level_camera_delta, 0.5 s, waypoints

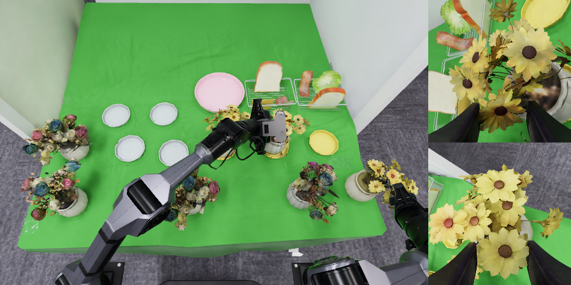R 492 656 179, 31 67 67, 44 53 -73, 40. L 183 677 428, 62 60 51, 10 59 -80, 38. Camera 855, 1 88 47, 100 -1 0

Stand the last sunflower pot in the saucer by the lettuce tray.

R501499501500501501460 L506517504501501495462
